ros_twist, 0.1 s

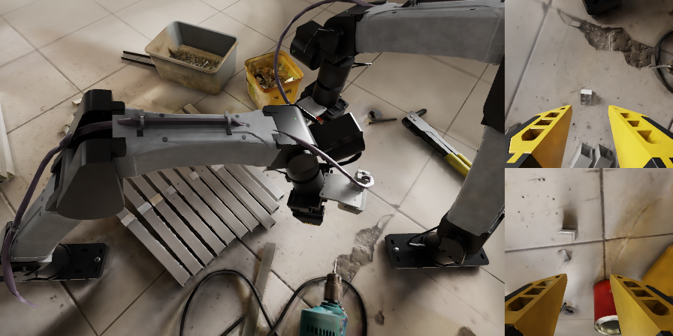R 302 -177 70, -1 -1 -100, 77 64 -1, 56. L 93 -152 52, -17 -39 -90, -93 36 1, 48. Camera -86 0 547, 49 -2 -87, -3 -100 1

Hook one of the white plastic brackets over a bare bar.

right_twist: {linear: {x: 0.000, y: 0.000, z: 0.000}, angular: {x: 0.00, y: 0.00, z: 0.00}}
right_gripper: {position: 0.056}
left_twist: {linear: {x: 0.011, y: -0.015, z: -0.050}, angular: {x: 0.00, y: 0.00, z: 0.00}}
left_gripper: {position: 0.048}
